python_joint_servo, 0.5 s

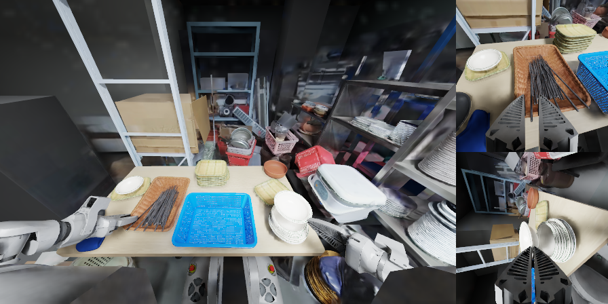R joints -135 -16 45 -122 118 -54 5, 152 -299 186, 81 47 -35, -30 -18 -94, 3. L joints 144 53 -51 -122 -59 35 -10, 214 474 104, 62 -11 -78, -18 -98 0, 34. Base. Camera -114 24 683, 84 0 -55, 0 -100 0
right.servo_j([-2.350, -0.280, 0.785, -2.135, 2.054, -0.938, 0.081])
right.gripper.move(0.003)
left.servo_j([2.507, 0.927, -0.890, -2.129, -1.030, 0.605, -0.180])
left.gripper.move(0.034)
base.move(0.000, 0.000, 0.000)

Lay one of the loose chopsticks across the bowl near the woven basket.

right.servo_j([-2.298, -0.352, 0.771, -2.092, 2.109, -0.935, 0.030])
right.gripper.move(0.000)
left.servo_j([2.476, 0.955, -0.836, -2.095, -1.030, 0.585, -0.162])
left.gripper.move(0.022)
